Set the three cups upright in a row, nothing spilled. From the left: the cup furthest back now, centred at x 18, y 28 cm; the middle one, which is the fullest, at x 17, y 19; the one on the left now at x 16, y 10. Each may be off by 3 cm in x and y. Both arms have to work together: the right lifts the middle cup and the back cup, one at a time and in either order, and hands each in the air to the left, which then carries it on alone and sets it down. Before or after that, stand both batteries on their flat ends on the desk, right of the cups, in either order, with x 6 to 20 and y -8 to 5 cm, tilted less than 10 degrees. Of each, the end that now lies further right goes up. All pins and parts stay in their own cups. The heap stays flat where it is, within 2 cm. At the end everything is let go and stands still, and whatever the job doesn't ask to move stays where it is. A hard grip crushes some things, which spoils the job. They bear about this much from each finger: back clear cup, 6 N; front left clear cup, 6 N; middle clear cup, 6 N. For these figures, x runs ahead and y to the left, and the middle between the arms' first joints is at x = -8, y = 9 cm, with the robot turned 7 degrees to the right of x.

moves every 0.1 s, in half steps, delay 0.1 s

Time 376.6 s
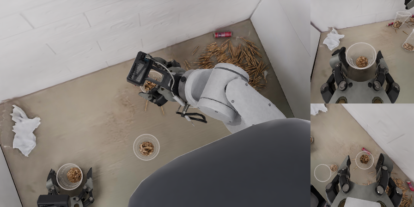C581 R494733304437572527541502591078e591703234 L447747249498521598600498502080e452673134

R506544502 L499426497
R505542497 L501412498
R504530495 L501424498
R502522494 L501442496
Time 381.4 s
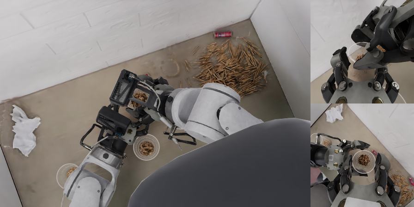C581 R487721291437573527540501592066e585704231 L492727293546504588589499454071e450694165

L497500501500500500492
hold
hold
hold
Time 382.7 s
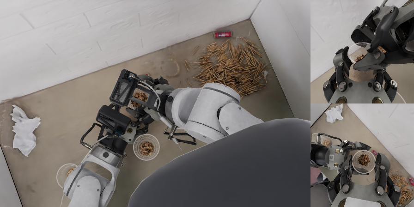C581 R487721291437573527540501592066e585704231 L492727293547504588588499453064e450694165

R501500498500500500514
R501500498500500500512
R501502498500500500507
hold
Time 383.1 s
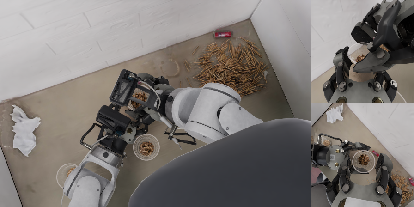C581 R487720291437573527540501592077e586704230 L492728293547505588589499454064e450694165

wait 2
R508490496501500503500
R515480494503500505500
R524464491504500508500
R531456489505500510500
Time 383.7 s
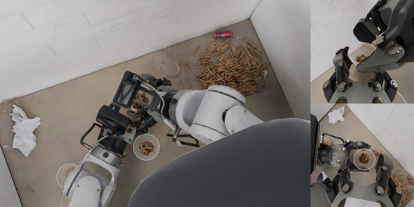C581 R489717290435571528540501592077e588704229 L492728293546505588589499454064e450693164

R521472494502500507500 L488498479497492501500
R509494499 L476500458495486503500
R521510520503510499500 L462508424489478501500
R541518535506518500500e535494491 L451508406487470502500
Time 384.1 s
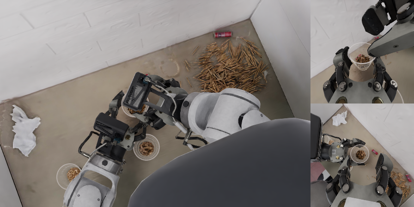C581 R493714290433568531542501591077e593703226 L487727286537507593593499463064e451689156

R563532551509526499500e549490479 L451510395485468501500
R578540564511530497500 L449510394485468501500
R583546566511532497500 L451526401486470504500
R587548567511534497500 L455542407487472502500
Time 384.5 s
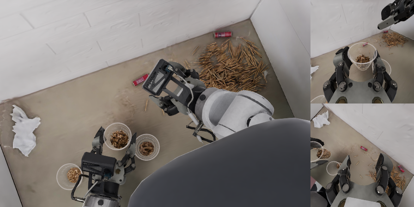C581 R507720303441564549560494580077e600701222 L476729266514517598599499486064e455679139

R586548565509534497500 L475570437491482501500
R586546565509532497500 L489592465494490500500
R583546566511532499500 L496578486
R583548568511534497500 L499554496
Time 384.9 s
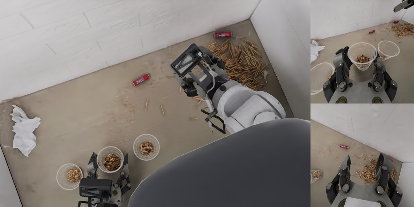C581 R523728316456559567577487562077e603699217 L472744256504521598600499496064e459677136

R578550568509534497495 L500534500
R571550570511534499495 L500522500
R568550575511534499495 L502510501500500500517
R563552576511532499495 L503506499500500500517
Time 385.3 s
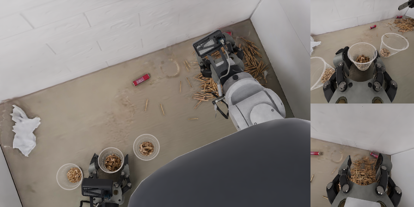C581 R538738330475553581590482540073e600700217 L472748257504521598600499496069e460680138

R548538565508526501495 L501504496500500500511
R535530547506520500495
R516512527504510501495 L501504498
R506506508500504500495 L501504498
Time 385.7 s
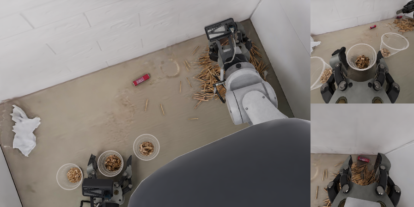C581 R546745340486549586594480526066e595702220 L472749257504521598600499496080e460680139

R501498504500502500495
hold
hold
hold
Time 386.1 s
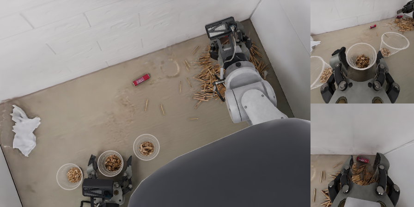C581 R546745340487549586595480526061e594702220 L472749256504521598600499496080e460679138

hold
R501514504 L500476500
R502528507 L500454500
R502534507 L498424499
R502530507 L499408497
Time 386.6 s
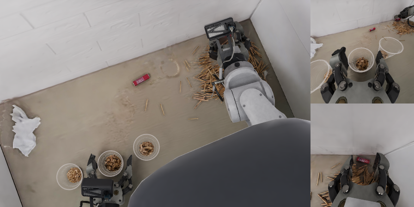C581 R546749341487549586595480525061e593702221 L473741257504521598600499496080e458676136

R501522504 L502418513491506503494
R501514504 L506438527482512509494
R501506503499502502494 L507460542478514514488
R502506501499502502494 L509484549474516515488
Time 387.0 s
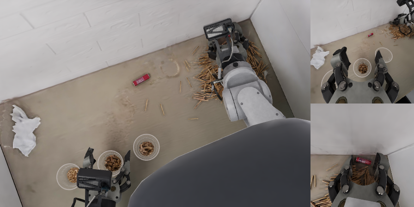C581 R546751342487549586595481525059e592703222 L473729261509535593599504490072e454674134

R503504499498500499488 L513490557474518515488
R503504499498500499488 L512490559475518517488
R503504499500500500488 L514492559475518517488
R501504496500500500492 L515494562475518517488
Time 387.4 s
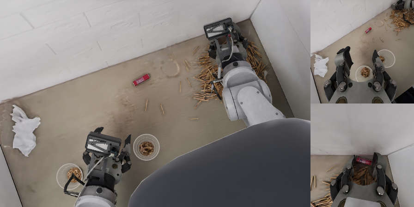C581 R546751343487548587595481525048e592703222 L476730271515556581596511475054e450682146

R505482491498500499494 L515496564477520518488
R505460485498500499494 L514500566479520518488
R508436484494498506504 L514506566479520518492
R509428478486496510500 L516508565480522521500
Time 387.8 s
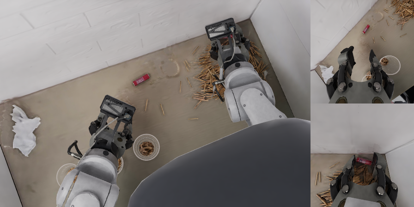C581 R546746339486553584595484526048e595702220 L478732282517573566589517458039e448693166

R516432478483494513500 L515512564482522523500
R514446477479492518500 L515516562482522523500
R516460484482494515500 L516520558482520523500
R513466492489496509500 L518522554484520524500
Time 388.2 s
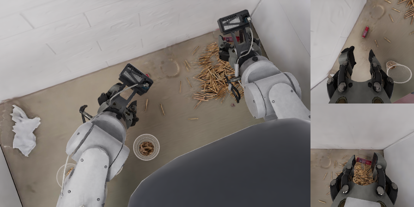C581 R549736334475563573595499532048e599701218 L481736294512584552578524442038e450697189

R507480498494498504500 L520522549483520526500
R503488503 L517522544484518530500
R501494504 L519518538484516530500
R499494504 L520518530482514528500
